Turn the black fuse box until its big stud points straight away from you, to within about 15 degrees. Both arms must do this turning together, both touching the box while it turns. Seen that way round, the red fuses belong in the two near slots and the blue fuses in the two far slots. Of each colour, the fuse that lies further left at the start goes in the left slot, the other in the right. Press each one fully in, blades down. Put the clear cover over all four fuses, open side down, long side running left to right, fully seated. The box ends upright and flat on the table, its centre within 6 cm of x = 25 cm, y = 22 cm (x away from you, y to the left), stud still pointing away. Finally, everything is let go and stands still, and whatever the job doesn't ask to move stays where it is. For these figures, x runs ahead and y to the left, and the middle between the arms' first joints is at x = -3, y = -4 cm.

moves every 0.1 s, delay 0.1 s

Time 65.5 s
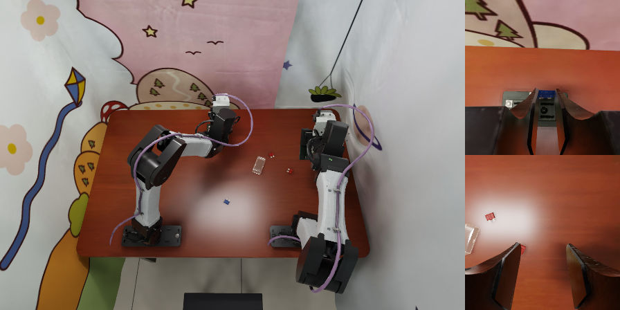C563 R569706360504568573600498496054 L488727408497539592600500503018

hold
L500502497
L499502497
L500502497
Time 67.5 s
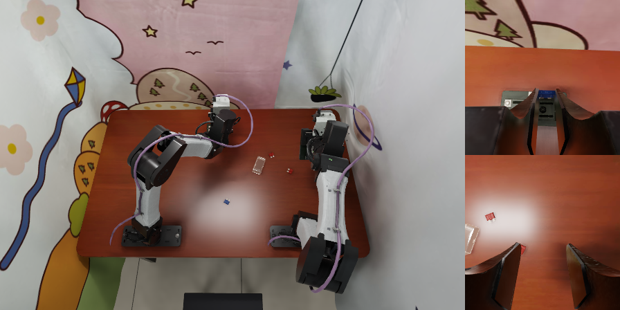C563 R569706360504568573600498496054 L489727407498539592600500503018

L501497501
L501497501
hold
hold
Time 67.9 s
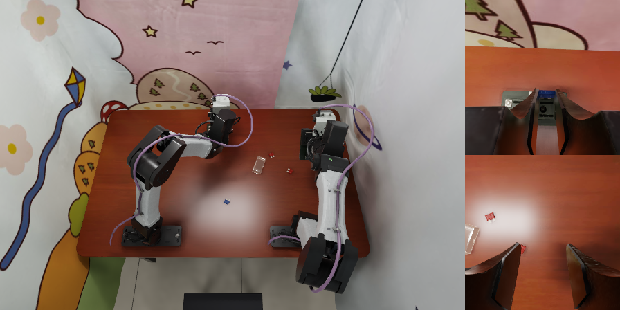C563 R569706360504568573600498496054 L489727407498539592600500503018

hold
hold
L501498501
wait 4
L502501500
L502503499499501500490
L502503499
L502502499
L502502500
L502502500
L502502500
L502501500
L502501500
L502501500
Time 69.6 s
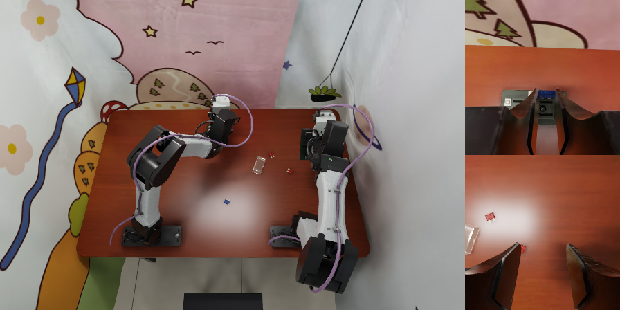C563 R569706360504568573600498496054 L489727407498540592600500502018

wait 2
L501502500
L501503499
L501505498498501501490
L500507497497501501490
L500509496496502502490
L499509496496502502490
